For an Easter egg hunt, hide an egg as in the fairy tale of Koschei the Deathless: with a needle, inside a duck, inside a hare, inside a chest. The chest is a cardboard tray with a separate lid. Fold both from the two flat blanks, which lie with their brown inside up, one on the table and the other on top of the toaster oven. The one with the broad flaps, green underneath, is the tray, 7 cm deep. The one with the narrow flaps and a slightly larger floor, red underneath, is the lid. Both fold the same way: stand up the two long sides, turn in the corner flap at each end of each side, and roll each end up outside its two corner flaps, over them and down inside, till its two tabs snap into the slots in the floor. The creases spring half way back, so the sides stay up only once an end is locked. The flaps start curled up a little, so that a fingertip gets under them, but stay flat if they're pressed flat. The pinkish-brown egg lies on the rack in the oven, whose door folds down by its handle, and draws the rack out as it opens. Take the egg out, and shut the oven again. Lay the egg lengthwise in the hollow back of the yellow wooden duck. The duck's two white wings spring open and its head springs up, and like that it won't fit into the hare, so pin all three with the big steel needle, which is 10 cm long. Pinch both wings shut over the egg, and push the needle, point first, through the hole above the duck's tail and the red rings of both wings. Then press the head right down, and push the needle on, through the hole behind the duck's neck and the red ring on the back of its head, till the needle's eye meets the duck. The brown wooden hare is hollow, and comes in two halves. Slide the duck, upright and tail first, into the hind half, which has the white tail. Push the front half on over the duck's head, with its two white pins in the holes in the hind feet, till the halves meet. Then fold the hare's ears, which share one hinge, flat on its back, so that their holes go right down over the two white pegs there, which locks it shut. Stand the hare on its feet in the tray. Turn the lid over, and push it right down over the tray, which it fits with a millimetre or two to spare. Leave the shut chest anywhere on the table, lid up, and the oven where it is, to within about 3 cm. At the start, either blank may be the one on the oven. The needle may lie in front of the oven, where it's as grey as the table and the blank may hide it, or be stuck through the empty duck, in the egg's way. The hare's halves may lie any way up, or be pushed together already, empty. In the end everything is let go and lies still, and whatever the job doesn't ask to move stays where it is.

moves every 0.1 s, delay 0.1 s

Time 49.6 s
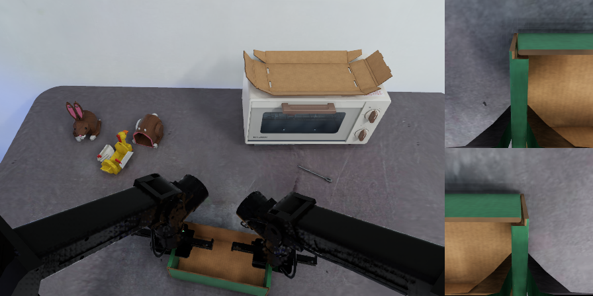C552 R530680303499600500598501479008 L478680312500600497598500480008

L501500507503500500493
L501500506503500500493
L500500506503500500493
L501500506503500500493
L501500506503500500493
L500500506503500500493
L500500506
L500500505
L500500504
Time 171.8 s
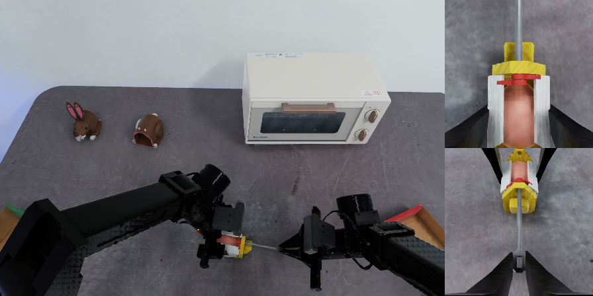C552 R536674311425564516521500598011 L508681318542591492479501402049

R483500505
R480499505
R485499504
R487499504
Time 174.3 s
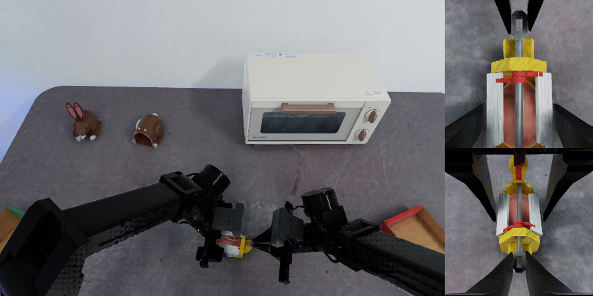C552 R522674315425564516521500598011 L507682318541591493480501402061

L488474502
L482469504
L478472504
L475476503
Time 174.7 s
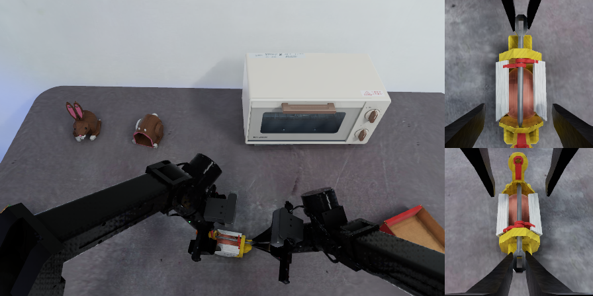C552 R522674315425564516521500598011 L503673320542591493480502402061

L473477504500502501500
L483486502500502501460
L494494500500502501460
L500499499500501500466
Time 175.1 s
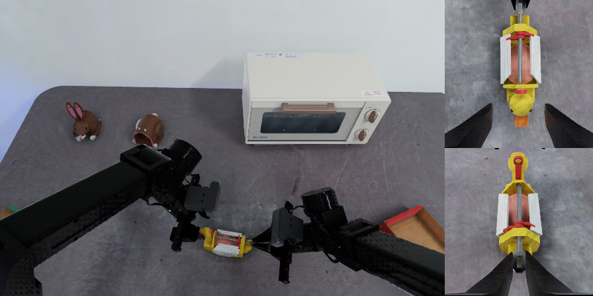C552 R522674315425564516521500598011 L495666321541591493480501402038

L500500500500501500485
L500500500500501500495
hold
hold
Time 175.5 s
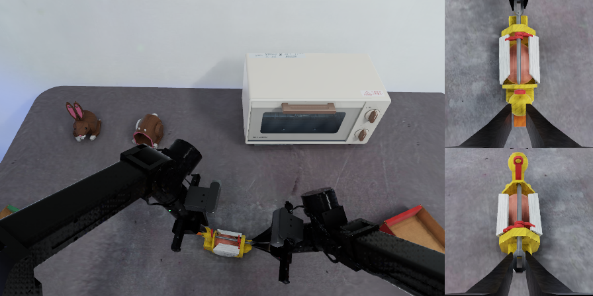C552 R522674315425564516521500598011 L495666321541591492479501402014

hold
L500506500
L500511500
L500514500
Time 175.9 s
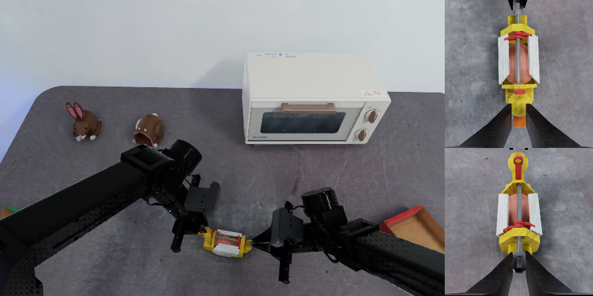C552 R522674315425564516521500598011 L495667321541591492479501402014

L501515501
L501514501
L501512501
L501509501
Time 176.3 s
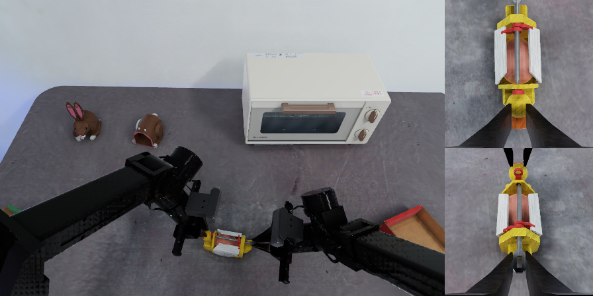C552 R522674315425564516521500598011 L495672321540591492479500402014

L501506500
L501506500
L501508500
L501509501
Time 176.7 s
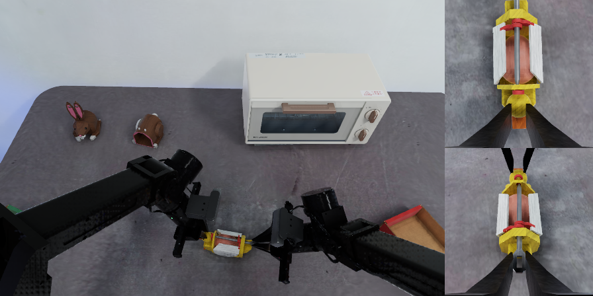C552 R522674315425564516521500598011 L495674321541591492479501402014

L501508501
L501506500
L501505501
L501506501
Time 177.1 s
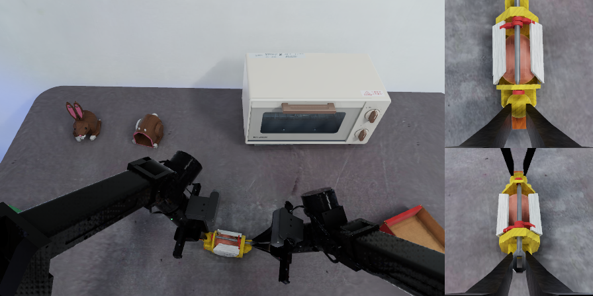C552 R522674315425564516521500598011 L495675321541591492479501402014

L500506500
L500505500
L500505501
L500505501
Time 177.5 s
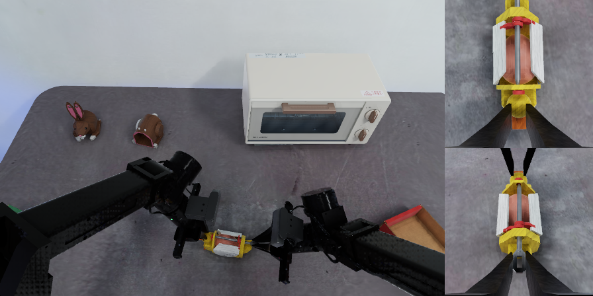C552 R522674315425564516521500598011 L495675321542590492479501402014

L500505501
L500505501
L500505501
L500505501
L499505501
L499505502
R498500500 L500505501
R495500501 L500505501
R492500502 L500505501
R492499503 L500505501
R493500503 L499505501
R492500503 L499505501
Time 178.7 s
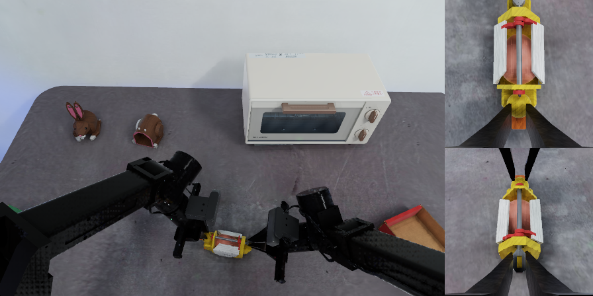C552 R519674315424564516521501598011 L495675321542590492479501402014

R495500502 L500505501
R497499502 L500505501
R497499502 L499505501
R497499502 L499505501
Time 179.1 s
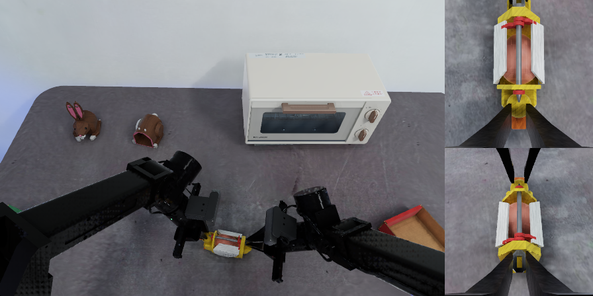C552 R519674315424564516521501598011 L495675321542590492479501402014

R497499502 L499505501
R497499502 L500505501
R497499501 L500505501
R497499501 L500505501
R497499501 L499505501
R497499501 L499505501
R497499501 L500505501
R497499501 L500505501
R498499501 L499505501
R498499501 L499493501
R499500500500500500490 L500480500
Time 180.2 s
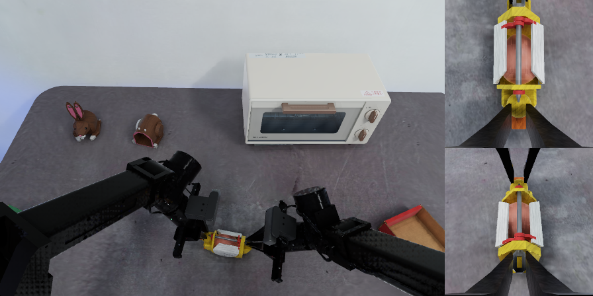C552 R518674315425564516521501598011 L495675321542591492479501402014

R500500500500500500515 L500470499
R502501500499501500515 L499465499
R503501501499501500512 L489479511500492501540
R504502501 L481493524500485501540
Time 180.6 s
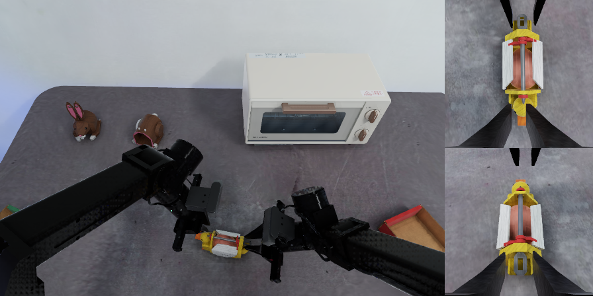C552 R517673315423563515520501598024 L495665322542591493480502402021

R504503501 L482500524501486501540
R516494499 L485500525502487501540
R527484496 L485499526502485500528
R527482494 L484499527502485500512
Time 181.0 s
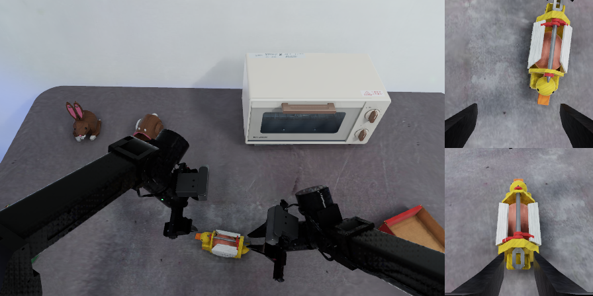C552 R520671315424563516522501598025 L489665330542591501496502400080

R530493494498495497540 L485499526502486500500
R536502497497490496540 L485499526501486500500
R539505497497488496540 L484499528502485500500
R524503494498490498529 L489499519502489500500
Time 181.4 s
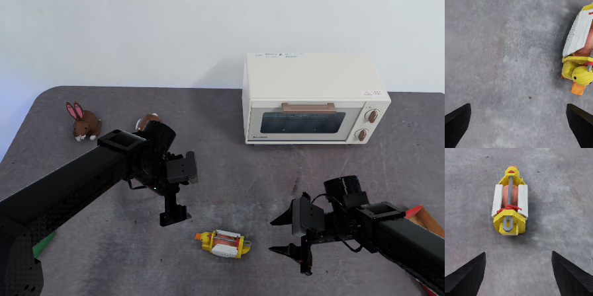C552 R533667316425565512517501599064 L483666340541591509514504401087

R523502494499491502517 L489498518502489500500
R530501498499492505506 L487498522502488499500
R538502498499492507500 L483499528502485499500
R523501494499493505500 L489499519502490500500
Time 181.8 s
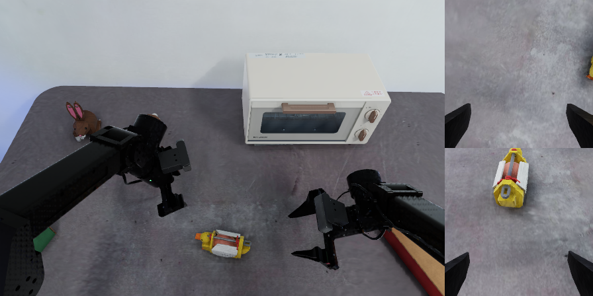C552 R545669318423564504508503600087 L479666347540590516527505404087

R522499494501495508500 L489498519502489500500
R528499498503496512500 L486498524502487499500
R533500498503497513500 L483499528502485498500
R516498495502497509500 L481499531503483498500
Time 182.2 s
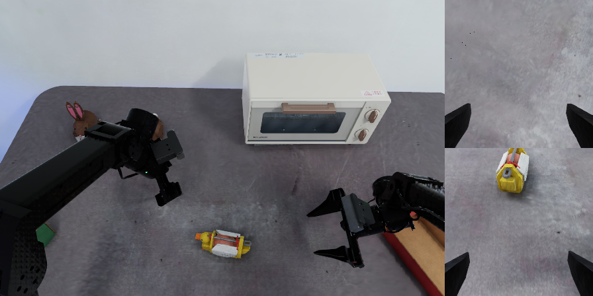C552 R556670319417555502503501600087 L475666355538589523541506409087

R503496494500498505500 L480498534503481498500
R498496495 L484498527503485498500
R499498495 L483498527503485498500
R499498495 L482498531503483497500
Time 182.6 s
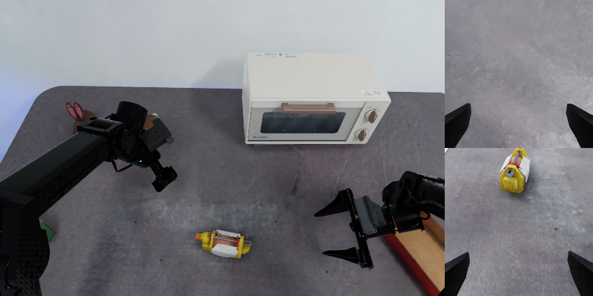C552 R559670318414551502501498600087 L468667365536588532558507419087

R499498495 L483498527503485498500
R500499496 L483498527503485498500
R500500498 L482497532503483497500
L483498527503485498500
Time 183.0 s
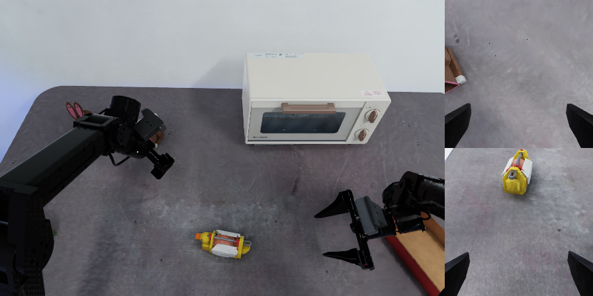C552 R559669317414550501501500600087 L463667375532586541572506430087

L482498527503484497500
L482497531504483496500
L483497526504486497500
L482498525504486497500
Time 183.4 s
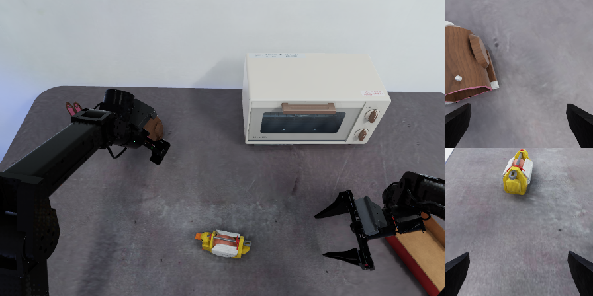C552 R559669317413550501501500600087 L457668385527583549583505445087

L484497526504486497500
L483498527504485497500
L488497517503490498500
L492499514502492499500
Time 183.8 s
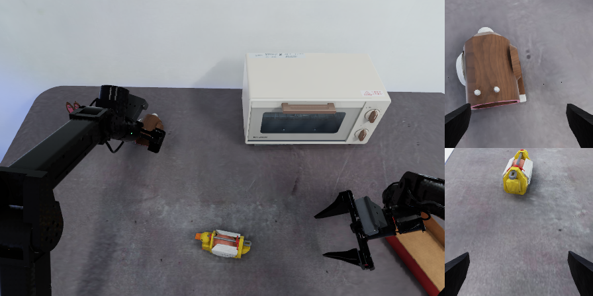C552 R559669317413550501501500600087 L452668393523580555591503458087

L493500515502493499500
L493502515502493499500
L492502513502494499500
L493500512503494499500
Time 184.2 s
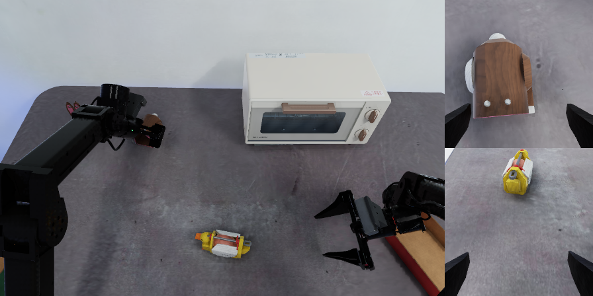C552 R559669317413550501501500600087 L451670397521579557593501464087

L493499511503495500500
L494499511502495500500
L494499511502495500500
L494500508502495500500
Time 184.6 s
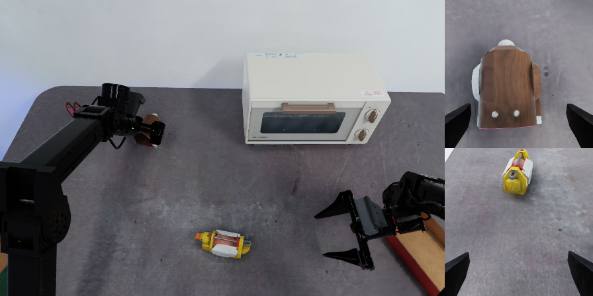C552 R559669317413550501501500600087 L450671400520578559595500468087

L494499505501496500500
L495498504
L495498503
L496498503
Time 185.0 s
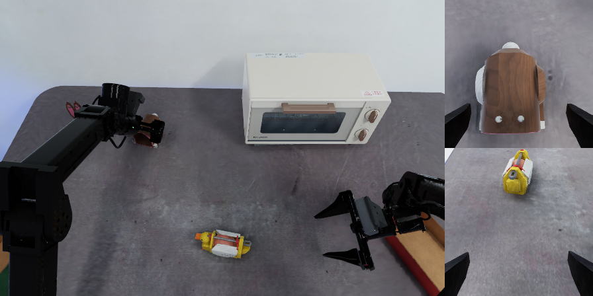C552 R559669317413550501501500600087 L449671401519578560595500470087

L496498503
L497499502
L498500501
hold
